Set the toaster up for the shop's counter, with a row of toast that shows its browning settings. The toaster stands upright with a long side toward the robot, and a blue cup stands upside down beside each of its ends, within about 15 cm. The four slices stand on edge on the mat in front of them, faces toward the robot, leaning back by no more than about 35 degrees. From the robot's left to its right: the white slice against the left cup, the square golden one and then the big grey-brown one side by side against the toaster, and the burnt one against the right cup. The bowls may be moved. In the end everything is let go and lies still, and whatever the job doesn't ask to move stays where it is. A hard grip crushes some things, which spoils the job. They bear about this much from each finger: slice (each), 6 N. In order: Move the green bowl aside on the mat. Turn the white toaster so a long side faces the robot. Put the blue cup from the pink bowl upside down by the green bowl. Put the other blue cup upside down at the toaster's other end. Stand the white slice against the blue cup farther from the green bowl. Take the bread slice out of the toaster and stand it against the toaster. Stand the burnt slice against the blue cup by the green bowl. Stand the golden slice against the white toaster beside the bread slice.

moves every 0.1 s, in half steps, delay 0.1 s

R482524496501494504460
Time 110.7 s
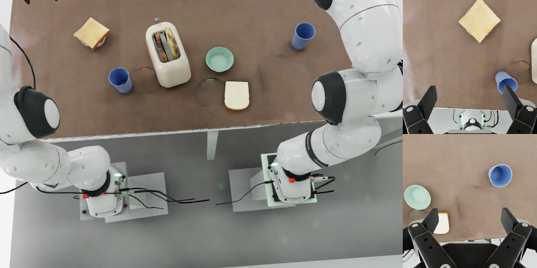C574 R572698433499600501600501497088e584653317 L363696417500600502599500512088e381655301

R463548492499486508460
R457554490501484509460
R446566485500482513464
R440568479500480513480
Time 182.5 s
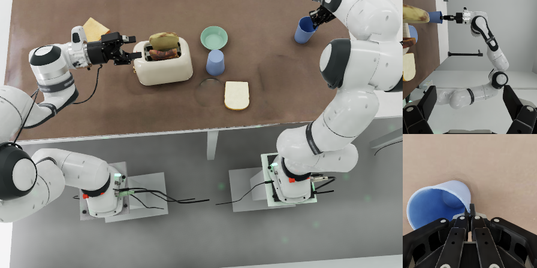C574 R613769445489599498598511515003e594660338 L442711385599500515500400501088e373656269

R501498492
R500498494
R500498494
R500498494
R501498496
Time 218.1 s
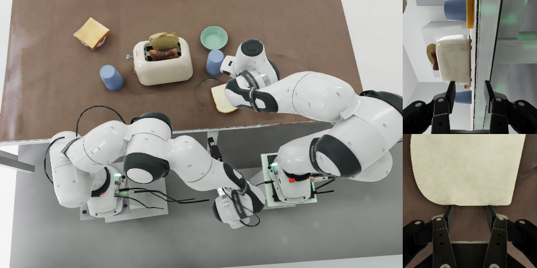C574 R529784376499600501460499592050e580652292 L499784324468500595500600500042e455697296

R429502492500440500500
R431502484500440500500
R433500481500440500500
R436500476500440500500
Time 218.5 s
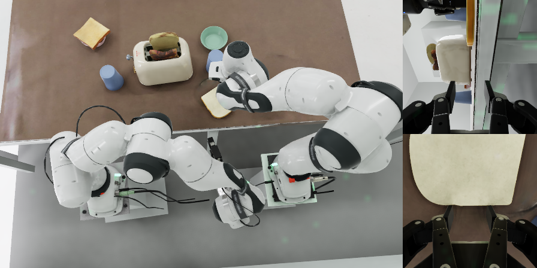C574 R518785374499600500436499577050e578651297 L499784324468500595500600500042e455697296

R438500472500440500500
R441500468500440500500
R442500465500440500500
R448500460500440500500
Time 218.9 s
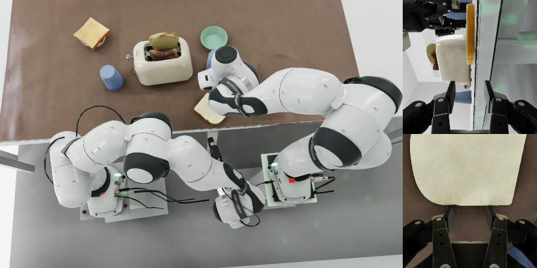C574 R509785369499600500416499555050e577651299 L499784324468500595500600500042e455697296

R453500458500442500500
R468500469500458500500
R475500473500462500500
R480498477500466500500
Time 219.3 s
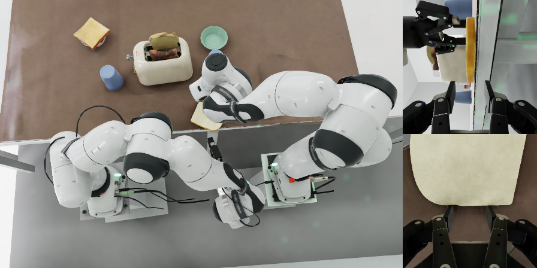C574 R501785363499600500405499532050e576652300 L499784324468500595500600500042e455697296

R482498477500468500500
R484498478500472500500
R487498481499474502500
R490500484499478502500
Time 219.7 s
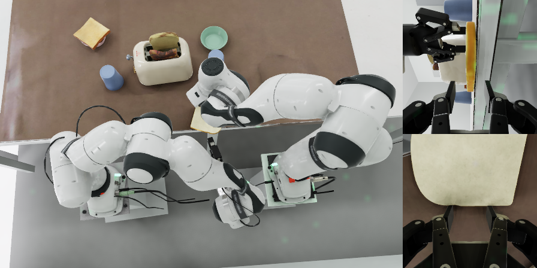C574 R499785359499600500402499519050e576652299 L499784324468500595500600500042e455697296

R492500485499480502500
R492498485499480502500
R493498483499480502500
R495498488499486502500
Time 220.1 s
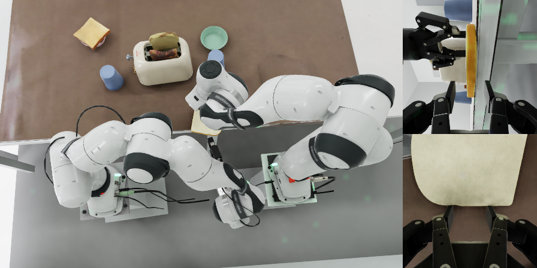C574 R497785357499600500400499509050e576652299 L499784324468500595500600500042e455697296

R498500493499490502500
R501498496499494502500
R501498498
hold
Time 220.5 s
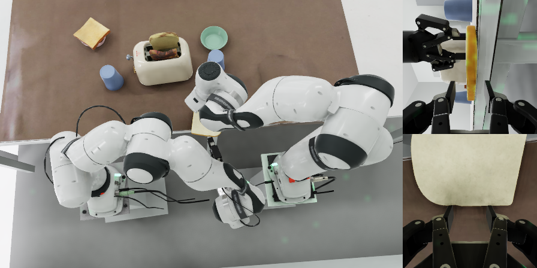C574 R496785356500600500400499506050e576652299 L499784324468500595500600500042e455697296

hold
hold
hold
hold
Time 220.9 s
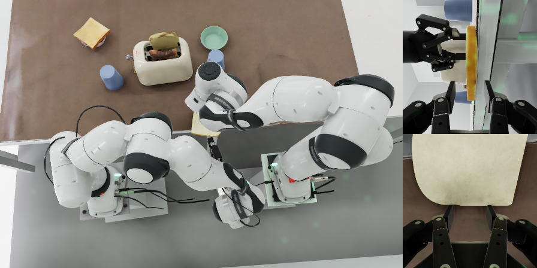C574 R496785356499600501400499504050e576652299 L499784324468500595500600500042e455697296

hold
R504500499
R504500501
R506500502
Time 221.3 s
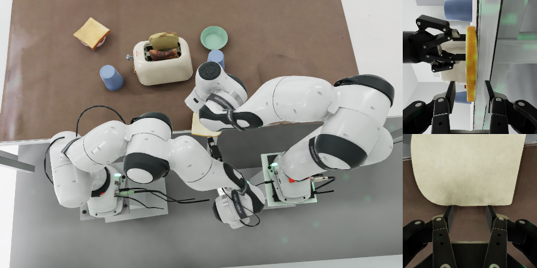C574 R496785356499600500400499504050e576652299 L499784324468500595500600500042e455697296

R506500502
R506498502
R504498501
hold
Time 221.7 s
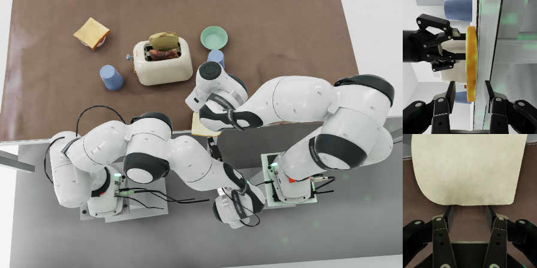C574 R496785356499600500400499504050e576652299 L499784324468500595500600500042e455697296

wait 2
R501486503 L498500508
R502478507 L493500515
R505452516500504500500 L488500532
R511430525501510498500 L483500547
R523414535499520497490 L483500547
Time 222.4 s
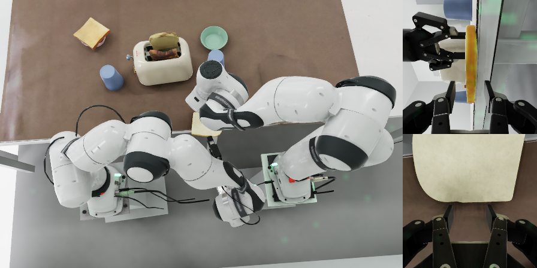C574 R496783357498600500400498505050e577652297 L498784326467500594499600500042e454697297

R533404540498530499490 L488498544
R536414539498534499491 L495496536498508499500
R544422541498538499500 L502492528499510497500
R547428544499542497500 L508492521499510497500
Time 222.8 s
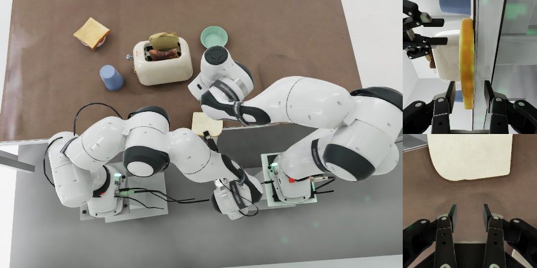C574 R501771363498600501401498517040e582652291 L494785331464500593499600500042e453696300

R544436541499540497500 L509490518501512498500
R548436547498540499500 L512492514501510498500
R551434552498540499500 L512494514500510500500
R549438549497538497500 L513496512501510498500
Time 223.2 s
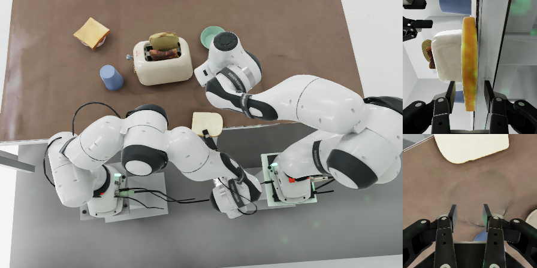C574 R507763370498600501406497534040e585652287 L493784332464500593499600499042e453695301

R553438552497540497500 L513496512501510498467
R554438555497542497500 L515496513501510498467
R553442552499540496500 L515496513500510500468
R558440556499540496500 L511494512500508500484
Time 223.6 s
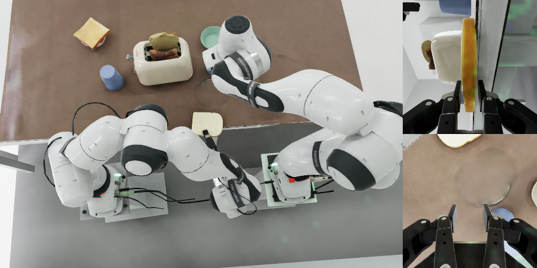C574 R514755377497600500414497551040e586653285 L494785332465501594500600499018e452694301

R563440558500542494500 L508494509500506500500
R562444556500538494500 L505496504
R565442559500540494500 L504494501
R567442561498540493500 L504492499
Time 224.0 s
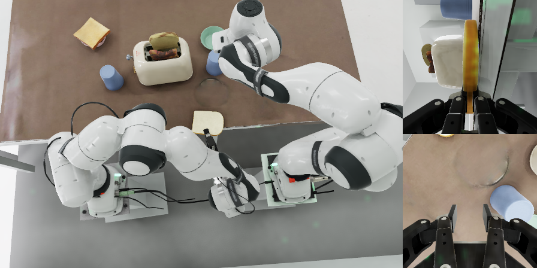C574 R521748385495600500425496566040e585653284 L495784334468501595501600499009e451693301

R563446558499538491500 L503492499
R567444561499540491500 L503482499
R567446566499542491500 L503474499
R564450562496540492500 L503470499
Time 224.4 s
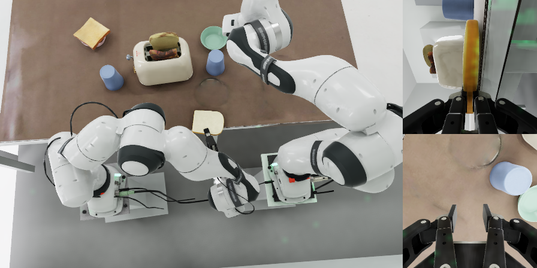C574 R529740392496600501438496578040e585653285 L495782334469501595501600500009e451692300

R565452567496540492500 L501458496
R565454571496542492500 L499448496
R562460570494540492500 L497448495
R560462574494540492500 L496454492
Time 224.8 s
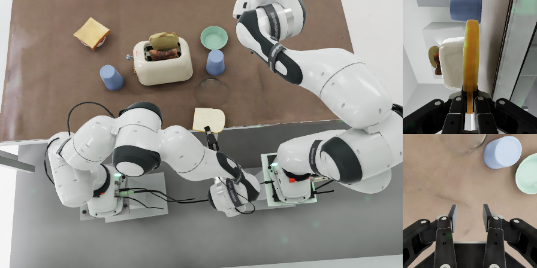C574 R537732399495600503454495589040e584652286 L496777335469500595501600501009e449688300

R559466571492536491500 L494466492
R554472568492534491500 L492476493
R549476562492530491500 L490486493497496503500
R543482556494526492500 L490494493495496503500
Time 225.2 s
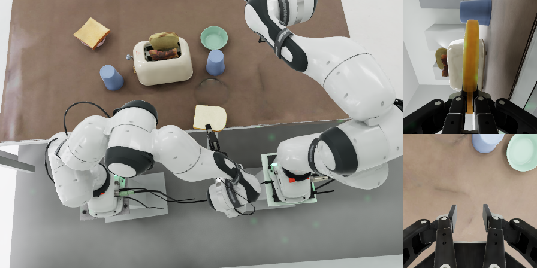C574 R544727406495600503468496595040e584652289 L496770335470499596501600501009e446684299

R539486548494522492500 L490500493495494503500
R535490541494520492500 L492502493495494503500
R533492536494518492500 L492504493496494501500
R531494533494516492500 L492504491496494501500
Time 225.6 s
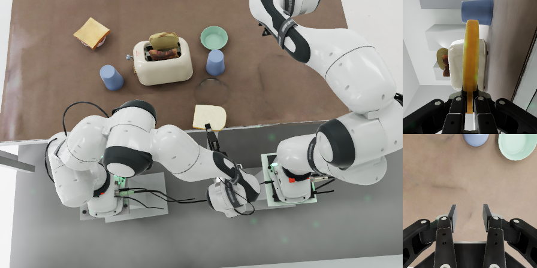C574 R547724411495600503476496597040e583651292 L496770335471499596500600501009e445684299

R531494533494516492500 L492504491496494501500
R531494533495516490500 L492502493
R531496533495514490500 L496502494
R528498530495512490500
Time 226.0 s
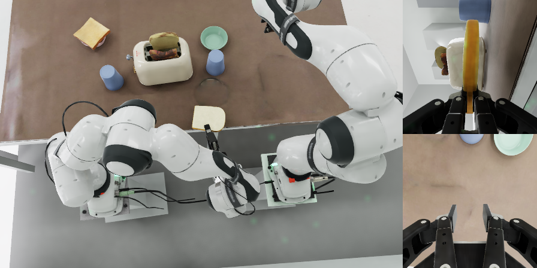C574 R549722412495600503481496598040e583651294 L495770334469501595500600499009e445683299

R526502525494510492500
R522504522492508491500
R521506519494508492500
R521504521494506492500
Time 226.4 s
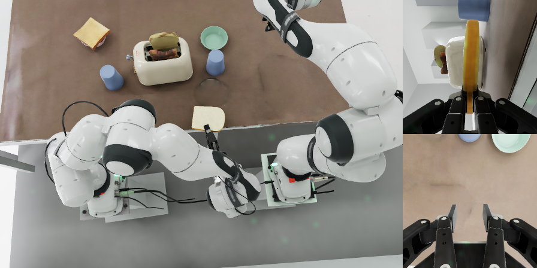C574 R549722413495600503483496598040e583651295 L495770334468501595500600499009e445683299

R521504521494506492500
R515504519494506492500
R508504515496504494500
R499504508
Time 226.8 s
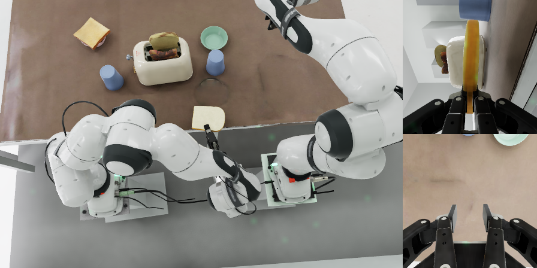C574 R552722415498600501485499599040e583651297 L495770334468501595500600499009e445683299

hold
R497498495
R499496491
R501496492
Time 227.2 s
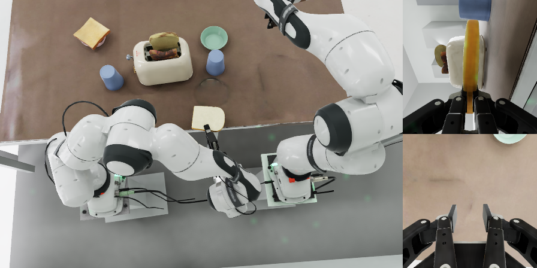C574 R552723417499600499486501599040e582651300 L495770334468501595500600499009e445684299

R502496492
R504496493
R504496493
R504496493
R502498492
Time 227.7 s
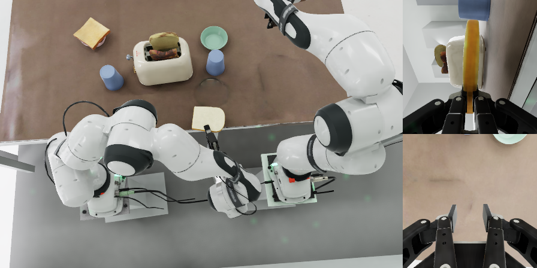C574 R552722417499600500486500599040e583651300 L495770334468501595500600499009e446684299

R502500494
R502502494
R501506496
R501506496
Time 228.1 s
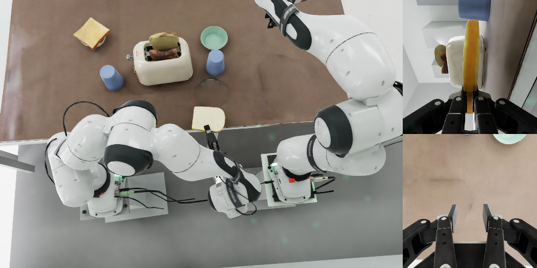C574 R552722416499600500486500599040e583651299 L495770333468501595500600499009e446684299

R501504498
hold
hold
R499500504
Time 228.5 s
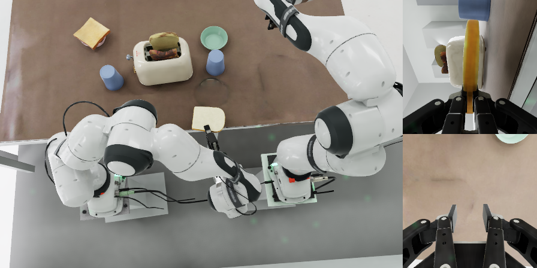C574 R552722415500600500486500599040e583651299 L495770333468501595500600499009e446684299

R499500504
R499500504
R499500504
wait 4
L487482506491500501500
L475466513481500500500
L449454522466498502500
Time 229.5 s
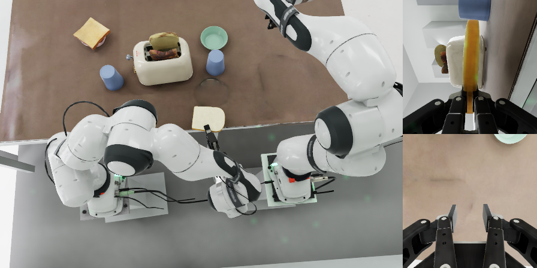C574 R552722416499600500486500599040e583651299 L495770334468501595500600499009e444683300

L427446531453498502500
L428446534460500502500
L416448538460500500500
L407458535460502502500
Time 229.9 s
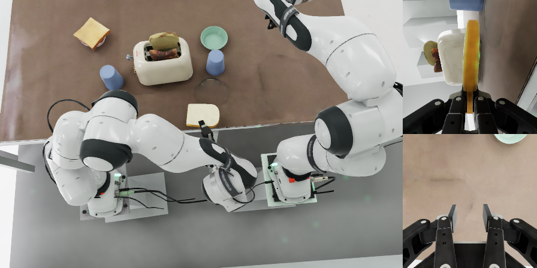C574 R552722416499600500486500599040e583651299 L489765337464518592500598481009e432672301

L416472526464502501500
L411472530464502501500
L406472531462502500500
L416478526466504502500
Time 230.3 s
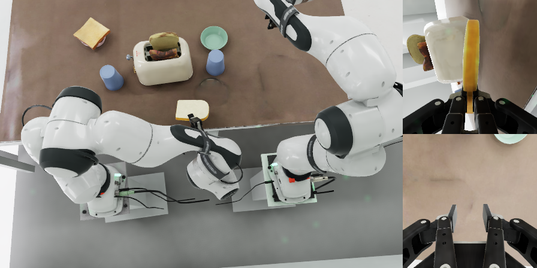C574 R552722416499600500486500599040e583651299 L479761342462536585501592462009e414660295

L411474530466504500500
L404474532465502499500
L416478528469502498500
L412478533467502498500
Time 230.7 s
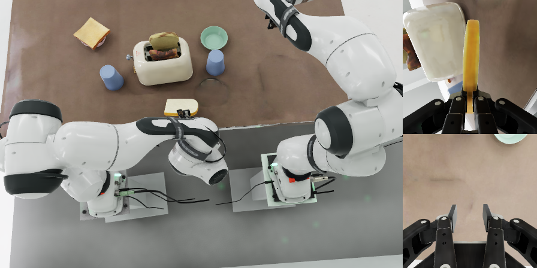C574 R552722416499600500485500599040e583651299 L468759346461551576502583445009e398655284

L407480533463502497500
L420486527468502496500
L415486530466502495500
L414488527464502495500
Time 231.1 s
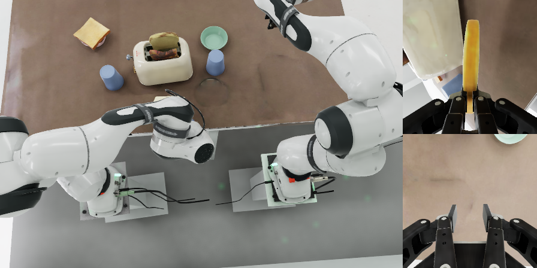C574 R552722416499600500485500599040e583651299 L456756351459564565503572431009e385654274

L424492522468502496500
L421492523466502495500
L419494524464502495500
L431496520468504494500
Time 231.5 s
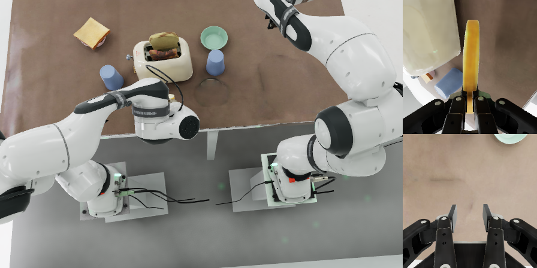C574 R552722416499600500485500599040e583651299 L445755355458575552505559419009e377655270

L426498522467502492500
L421498523463502490500
L431498520469502492500
L423498524467500492500
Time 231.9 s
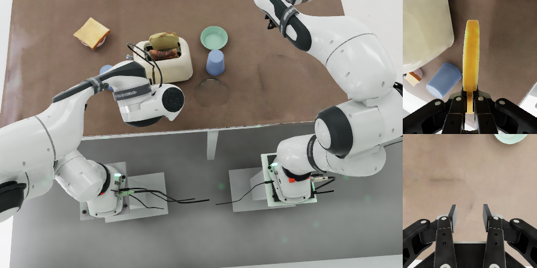C574 R552722416499600500485500599040e583651299 L434754359459584536508543410009e371656269

L419498524464500493500
L429498517468500494500
L424496522464500493500
L423494524463500492500
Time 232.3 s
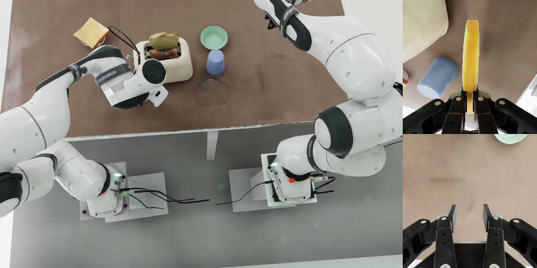C574 R552722416499600500485500599040e583651299 L423755364461590520510526404009e369656270

L434492521466500493500
L431498526464498495500
L430504528462498494500
L443508528466498495500
